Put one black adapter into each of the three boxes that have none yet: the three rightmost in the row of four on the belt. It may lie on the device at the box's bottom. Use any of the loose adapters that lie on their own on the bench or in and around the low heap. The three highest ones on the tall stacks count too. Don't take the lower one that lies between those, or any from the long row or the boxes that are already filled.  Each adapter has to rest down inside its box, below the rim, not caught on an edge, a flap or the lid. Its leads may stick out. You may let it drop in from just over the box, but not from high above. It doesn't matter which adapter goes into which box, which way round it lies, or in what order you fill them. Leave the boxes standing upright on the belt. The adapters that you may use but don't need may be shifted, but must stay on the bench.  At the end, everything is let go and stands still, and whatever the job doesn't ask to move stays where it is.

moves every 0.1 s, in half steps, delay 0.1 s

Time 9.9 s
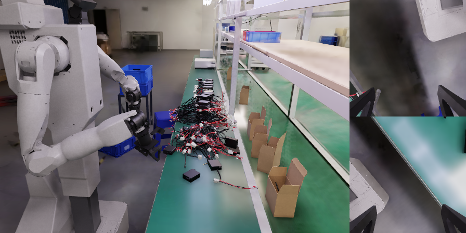C520 R473648513525594525572500431074e359638491 L444646577500600500408500539074e414604680 E500536

B519500500
B520500500
B520500500
B520500500
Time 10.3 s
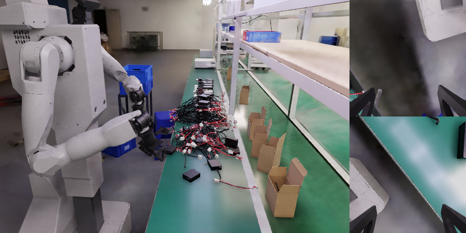C520 R478648513525594525572500431074e365638490 L449646577500600500408500539074e420604680 E500536

B520500500
B520500500
B520500500
B520500500
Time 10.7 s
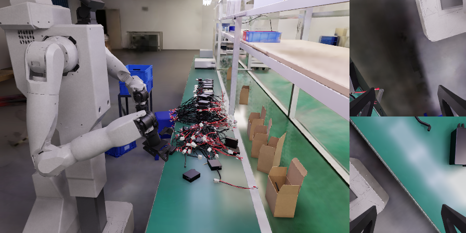C520 R483648512525594525572500431074e370638490 L454646576500600500408500539074e425604679 E500536

B519500500
B519500500
B519500500
B519500500
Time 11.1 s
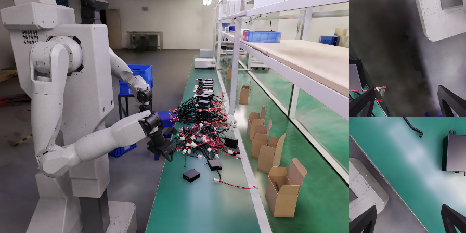C520 R487648512525594525572500431074e374638490 L459646576500600500408500539074e429604679 E500536

B520500500
B520500500
B520500500
B520500500
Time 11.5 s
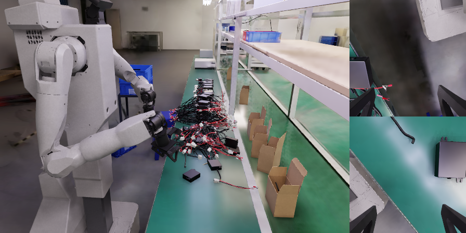C520 R492648511525594525572500431074e379638489 L463646575500600500408500539074e434604679 E500536

B520500500
B520500500
B520500500
B520500500
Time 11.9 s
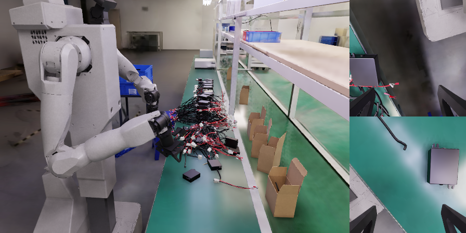C520 R498648511525594525572500431074e384638489 L469646575500600500408500539074e440604678 E500536

B519500500
B519500500
B519500500
B520500500
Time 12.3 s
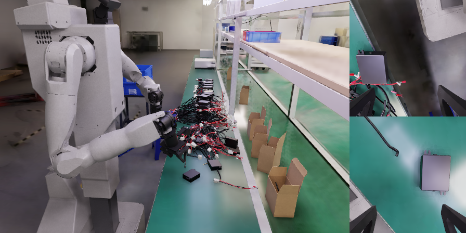C520 R502648511525594525572500431074e389638488 L473646574500600500408500539074e444604678 E500536

B520500500
B520500500
B520500500
B520500500
